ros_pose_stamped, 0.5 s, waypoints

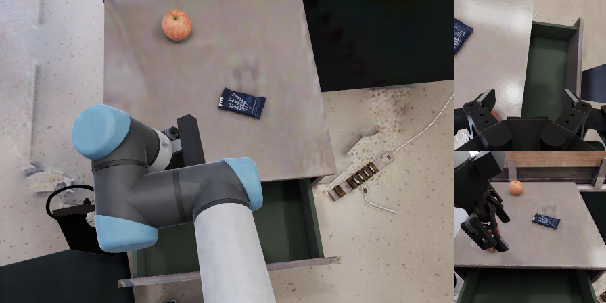R 346 49 173, -2 -39 -92, -100 -5 5, 85. Camera 154 18 889, 30 -5 -95, -16 -99 0
pose: {position: {x: 0.3465, y: 0.0489, z: 0.1729}, orientation: {x: 0.713, y: -0.672, z: 0.127, w: 0.153}}
gripper: {position: 0.0850}

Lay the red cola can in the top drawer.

pose: {position: {x: 0.4185, y: 0.1592, z: 0.1506}, orientation: {x: 0.673, y: -0.570, z: 0.352, w: 0.313}}
